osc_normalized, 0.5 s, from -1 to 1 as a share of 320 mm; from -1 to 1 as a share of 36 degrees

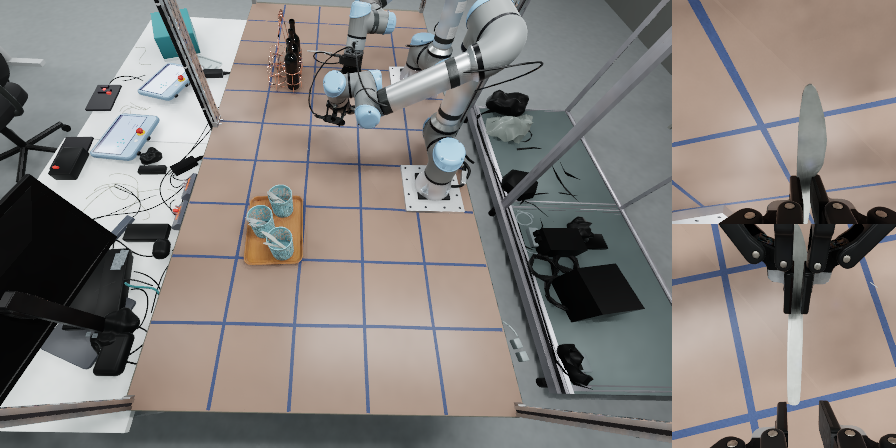R 376 12 196, 8 34 -94, 98 -22 0, 25. L 395 105 177, -16 -55 -82, 96 -28 0, 11. Camera 449 1137 1026, -3 -49 -87, -100 -1 4

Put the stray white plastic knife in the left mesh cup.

[-0.004, -0.087, -0.001, 0.000, -0.004, 0.114, 0.44, 0.000, 0.000, 0.000, 0.000, 0.000, 0.000, 1.00]
